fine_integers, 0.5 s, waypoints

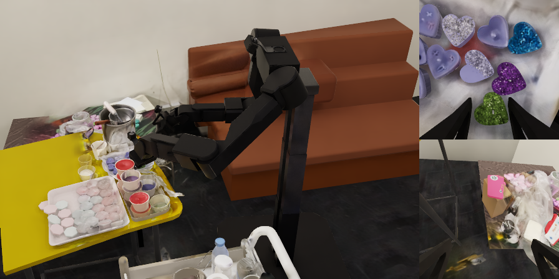R 602 -267 -58, 83 -9 -56, -2 -99 13, 99. L 655 102 21, 28 -37 -89, -80 -60 -1, 44. Base. Camera 512 1689 1216, -7 -82 -56, -100 9 0
60187,-26721,-5758,26680,651,14152,9912,65488,10245,2077,25611,-12840,6302,4412,0,0,0

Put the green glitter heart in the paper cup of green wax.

60175,-26765,-5771,26647,666,14221,9912,65545,10131,2135,25493,-12925,6337,2702,-11,9,-2
